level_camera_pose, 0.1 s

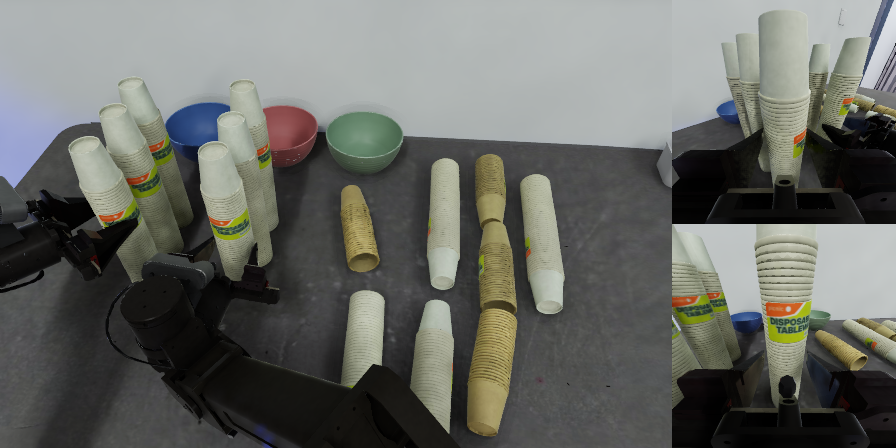R -143 500 424, 18 12 98, 98 2 -18, 57. L -294 451 440, 68 17 72, 73 1 -69, 57. Camera 607, 0 73 68, 100 0 0
R464625356518512598598502482057 L427613360568517572573501431057

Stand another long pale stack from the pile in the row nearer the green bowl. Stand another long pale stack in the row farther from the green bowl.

R464627356518512598598501482076 L426613360567517572573500432076
